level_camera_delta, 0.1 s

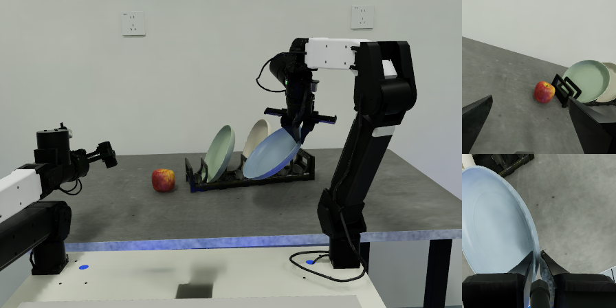R 165 268 1078, 10 89 45, 92 9 -39, 6. L -340 301 1068, 20 12 97, 93 -33 -15, 88. Camera 467, -1 27 96, 100 3 0

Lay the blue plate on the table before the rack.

R476510495499502510494 L500500500
